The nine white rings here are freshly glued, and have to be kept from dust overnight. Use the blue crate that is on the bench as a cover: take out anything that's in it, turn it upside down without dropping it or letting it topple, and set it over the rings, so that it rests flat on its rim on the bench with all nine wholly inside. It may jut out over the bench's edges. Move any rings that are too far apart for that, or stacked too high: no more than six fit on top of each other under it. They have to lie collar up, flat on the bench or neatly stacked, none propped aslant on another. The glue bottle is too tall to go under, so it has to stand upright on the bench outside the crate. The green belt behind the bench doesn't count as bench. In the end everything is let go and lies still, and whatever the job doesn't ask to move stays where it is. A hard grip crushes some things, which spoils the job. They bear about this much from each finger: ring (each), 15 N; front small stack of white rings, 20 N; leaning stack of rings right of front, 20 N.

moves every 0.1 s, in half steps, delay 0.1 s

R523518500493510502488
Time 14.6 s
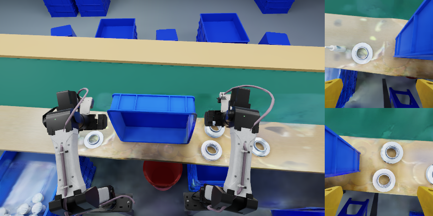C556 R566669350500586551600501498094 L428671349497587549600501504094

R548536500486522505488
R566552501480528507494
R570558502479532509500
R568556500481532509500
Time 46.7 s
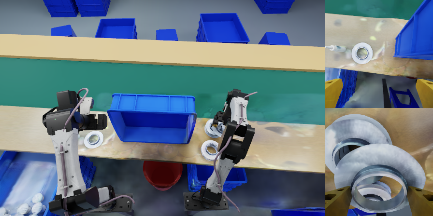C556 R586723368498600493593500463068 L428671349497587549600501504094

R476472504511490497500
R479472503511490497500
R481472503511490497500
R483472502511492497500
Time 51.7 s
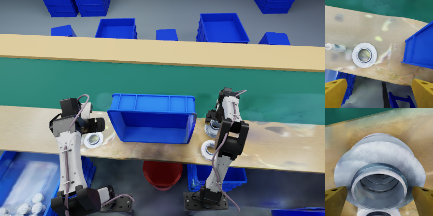C556 R580727375499600497596500472082 L421686353493587550599501513083

R513408499512502501500 L463574507498480499500
R520410480514502504500 L463576509498480499500
R529402470519502507500 L464584511496482499500
R534394459527502509500 L464588511494482498500
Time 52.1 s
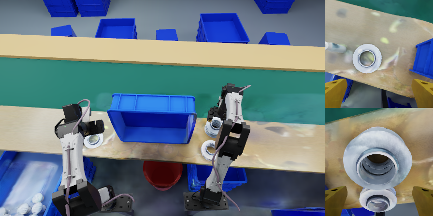C556 R582718373498600495596501471082 L416698356489585551598500521083

R534392457533500509500 L464592511494482498500
R530398450533500509500 L464590509494480498500
R524414440528498510500 L464588509494480500500
R524428434526498511500 L463590507492480500500
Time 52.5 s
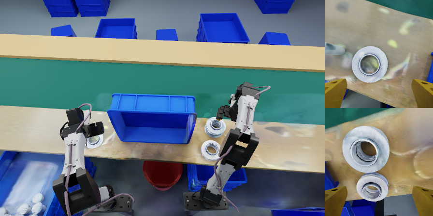C556 R588706368495600508594507468082 L412709360486585550596500527083

R522432433526500511500 L463592507492480498500
R522432431529500508500 L464586505494482498500
R520430433531500506500 L468580502494484498500
R518432432532500502500 L478554496494488498500
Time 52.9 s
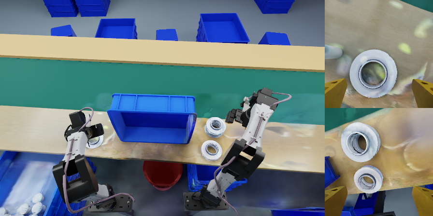C556 R596695357492597521592515464082 L406724364482586549594500535083

R518434434532502502500 L486532490494490498500
R518438434533502499500 L490514491498492501500
R518438434534502497500 L491510494498494501500
R516440434533504494500 L492512492498494501500
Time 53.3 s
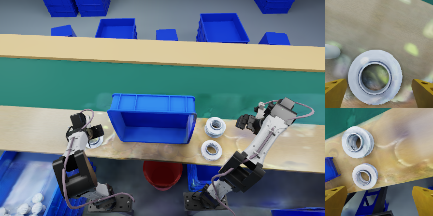C556 R603686346494593535590520461082 L405728364481586547593500537083

R517438436533504492500 L494510492
R515440438534504490500 L494510492
R515442438534504488500 L495506495
R512442439533504484500 L497504497
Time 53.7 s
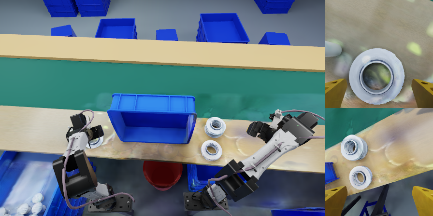C556 R609679336501588547587522457082 L404729363480586546592501539083

R512440441532506482500
R514440442532506480500
R515440444531506477500
R515440444530504475500
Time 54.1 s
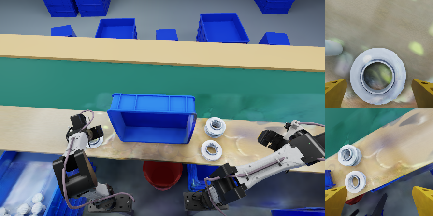C556 R616671323515579559584521450082 L404729363479587546592501540083

R514438446528504472500
R516434446527504468500
R515428450526504465500
R503438472518498470500
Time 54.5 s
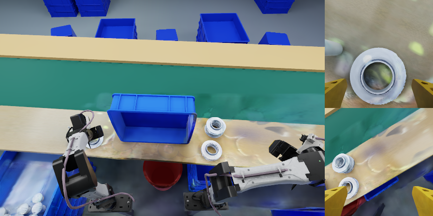C556 R621666313526572565581520445082 L404729363479587546592501540083

R502436478517498467500
R502438478515498469500
R505438472515500469500
R501444482512498472500
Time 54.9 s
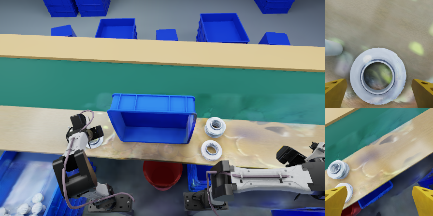C556 R625662306535564568580517443082 L404729363479587546592501540083

R499450487509496473500
R499456489509496475500
R499458489508496477500
R498460491508498479500
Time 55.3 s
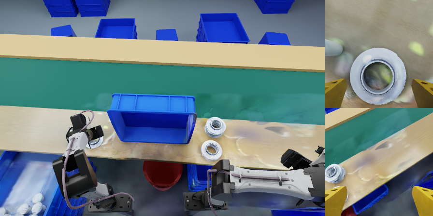C556 R627657301542559569580512441082 L404729363479587546592501540083

R500460494505498481500
R500462494505498481500
R500464492505498481500
R499468496506498485500
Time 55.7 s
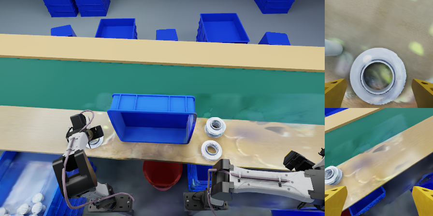C556 R628655299545556570580510441082 L404729363479587546592501540083

R498472499506496487500
R495474503504496486500
R495476503503496488500
R495478503503496488500
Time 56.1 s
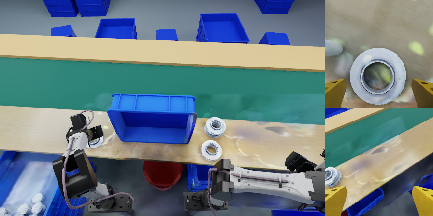C556 R628654298546554570580509440082 L404729363479587546592501540083

R495478503503496488500
R495480503503496490500
R495484503502498492500
R495488503
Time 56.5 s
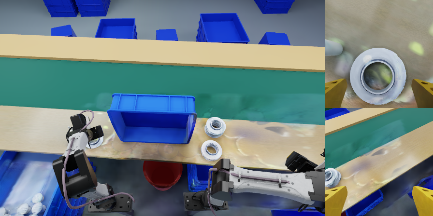C556 R628653298547552571581507442082 L404729363479587546592501540083

R495494503
R494496500
R496498501
hold
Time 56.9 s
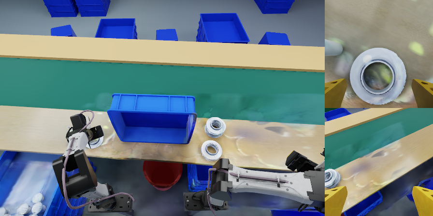C556 R628651299548550572581505442082 L404729363479587546592501540083

hold
hold
R500504500
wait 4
R500504500
R500504500 L500512500
R500504500 L498524499
R501504498 L497536495
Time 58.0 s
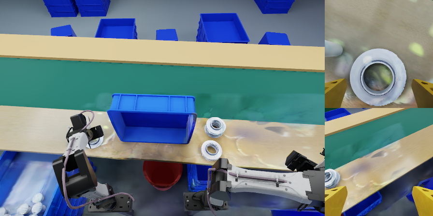C556 R628651299548550572581505442082 L403730363479586546592501540083

R501504498 L498540491
L500526494
L499522496
L499520498
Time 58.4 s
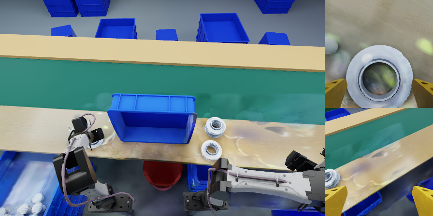C556 R628651299548550572581505442082 L403736362479586546591501540083

L499522498
L501516496
L502514499
L502514501
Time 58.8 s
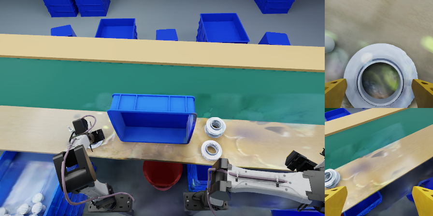C556 R628651299548550572581505442082 L403738362479586546591501541083

L502518499
L502520499
L502514499
L502508499
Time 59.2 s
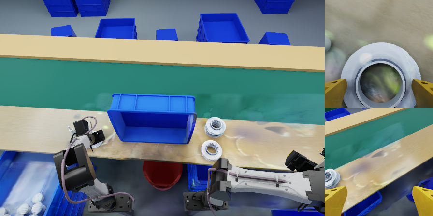C556 R628651299548550572581505442082 L403741362479586546591501541083

hold
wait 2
L502502501498502499495
L502502501498502499495
L501500502500502500495
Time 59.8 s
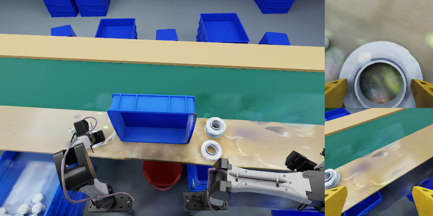C556 R628651299548550572581505442082 L403742362479587545591501540079

L499498502500502500495
L499498502500502500495
L499496502501500498495
L499496502501500498495
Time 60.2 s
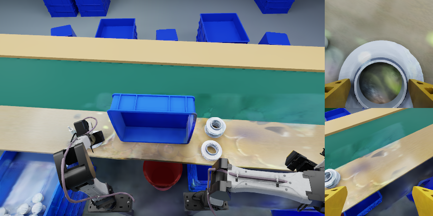C556 R628651299548550572581505442082 L403742361479587545592502540073

L499496502501500498495
L499496504502500501495
L499496504502500501495
L499496504502500501495
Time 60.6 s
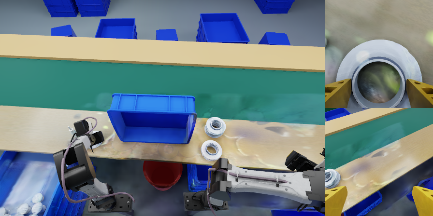C556 R628651299548551572581505442082 L403742361480587545592501539068

L499496504502500501495
L499496504502500501509
L499496504
L499496504
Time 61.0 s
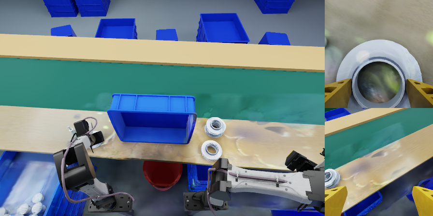C556 R628651299548551572581505442082 L403742361480587545592501539067

L499496504
L499496504
L499496504
L499496504
L499496504
L499496504
L499498502
L499468502
L499440502
L500412500506498500500
L502394501516496502500
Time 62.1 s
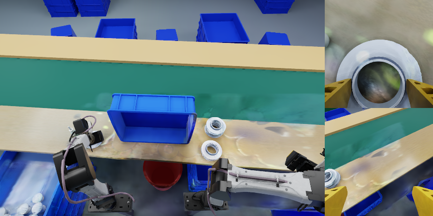C556 R628651299548551572581505442082 L403739361481588543592501539068

L503394495518494503500
L507402488516492500500
L508406486517492498500
L509406484519490497500
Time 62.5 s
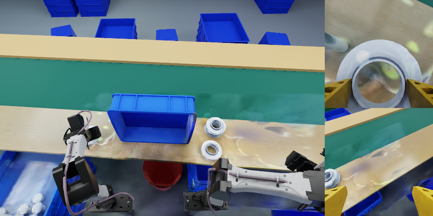C556 R628651299548551572581505442082 L404723360479585549591499541068

L509404484521490497500
L511404482521490497500
L513406481519490497500
L514408479519490497500
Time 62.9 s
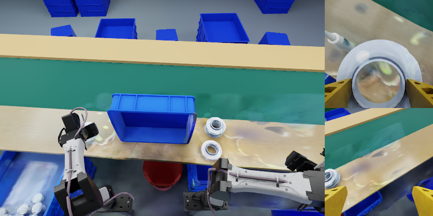C556 R628651299548551572581505442082 L405708357478580556590494544068

L514408479520492495500
L516410477522492496500
L519410476522492496500
L521412475520492495500
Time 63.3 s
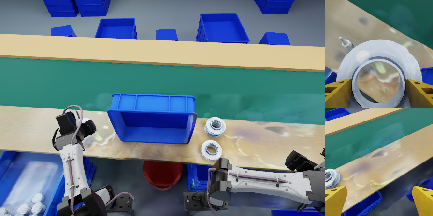C556 R628651299548551572581505442082 L408694354476574562588489547068

L523412475520494495500
L528414474520496495500
L532416473518498494500
L534416472518498494500
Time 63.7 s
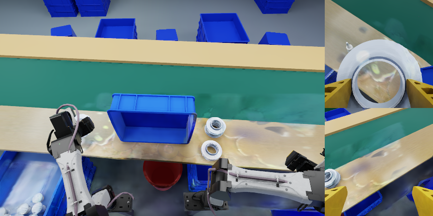C556 R628651299548551572581505442082 L411680349475568569586483548068

L538420473518500494500
L545422473518502494500
L553428473516506494500
L557432472514508493500
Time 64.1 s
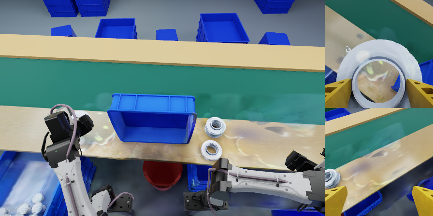C556 R628651299548551572581505442082 L415668345476563574586478547068

L566442470512514495500
L570450471510518494500
L576462471505524497500
L580472472502528499500
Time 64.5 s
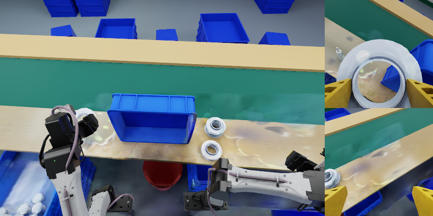C556 R628651299548551572581505442082 L425657341483558580589473538068

L583486475498532499500
L581494474496532501500
L580504474495534505500
L577508475494534507500
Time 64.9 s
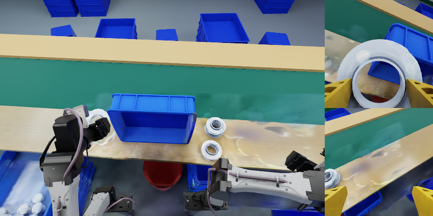C556 R628651299548551572581505442082 L440653337501557582594472518068

L568514477494532509500
L555514481494526509500
L543514485494520509500
L523512492496510507500
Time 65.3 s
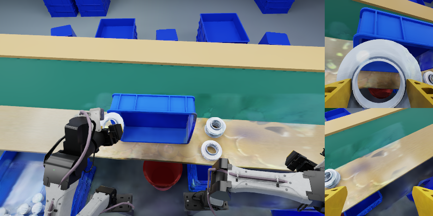C556 R628651299548551572581505442082 L456654333520559578597475494068

L518514496496508507500
L516516496494508507500
L519518497494508507500
L518518496494508509500
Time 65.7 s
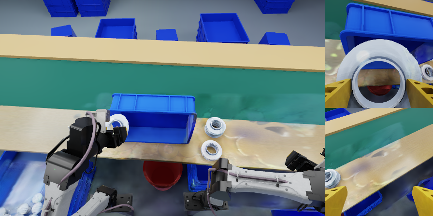C556 R628651299548551572581505442082 L460654332525560576596476487068

L513518497494506509500
L509518496494504507500
L511516497496504507500
L511516497496506507500
